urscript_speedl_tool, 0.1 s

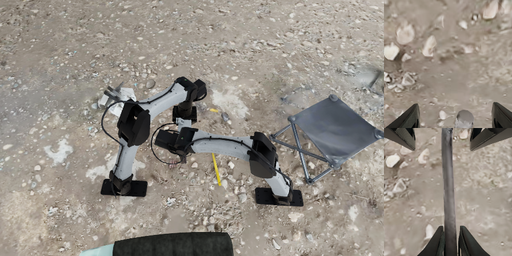R -34 820 386, 1 82 57, 100 -1 0, 14. L -41 841 486, -8 100 -5, 100 8 1, 63. Camera 936, 0 88 48, 100 0 0

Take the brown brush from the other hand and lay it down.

speedl(in_tool([0.000, 0.000, 0.000, 0.00, 0.00, 0.00]), a=5) # right
rq_move(255) # right
speedl(in_tool([-0.028, 0.003, 0.017, 0.00, 0.00, 0.00]), a=5) # left
rq_move(94) # left
